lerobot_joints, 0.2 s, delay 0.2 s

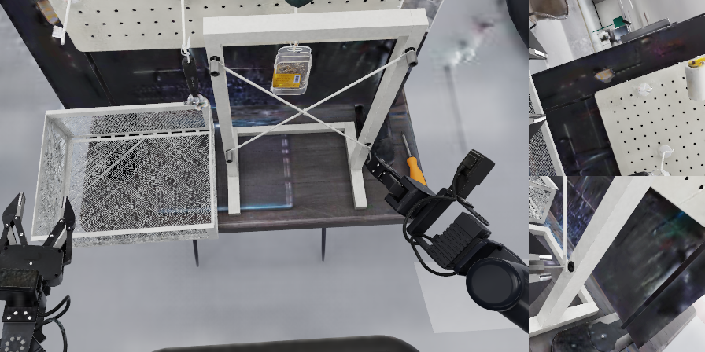R joints -12 -55 51 -96 -100 -12 -3, 492 -228 150, 83 40 -39, 1 -71 -70, 13. L joints 35 66 -16 -121 23 -16 47, 390 327 280, 100 2 -1, 1 -94 -34, 54. Camera 137 0 925, 41 -1 -91, -3 -100 0
{"right_j1.pos": -11.7, "right_j2.pos": -54.9, "right_j3.pos": 51.4, "right_j4.pos": -96.4, "right_j5.pos": -100.2, "right_j6.pos": -11.6, "right_j7.pos": -3.4, "right_grip.pos": 12, "left_j1.pos": 35.1, "left_j2.pos": 65.9, "left_j3.pos": -15.9, "left_j4.pos": -120.6, "left_j5.pos": 22.9, "left_j6.pos": -15.7, "left_j7.pos": 46.7, "left_grip.pos": 50}

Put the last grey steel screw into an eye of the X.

{"right_j1.pos": -12.8, "right_j2.pos": -54.0, "right_j3.pos": 51.4, "right_j4.pos": -95.0, "right_j5.pos": -100.3, "right_j6.pos": -10.6, "right_j7.pos": -3.2, "right_grip.pos": 0, "left_j1.pos": 35.1, "left_j2.pos": 65.9, "left_j3.pos": -15.9, "left_j4.pos": -120.6, "left_j5.pos": 22.9, "left_j6.pos": -15.7, "left_j7.pos": 46.7, "left_grip.pos": 52}
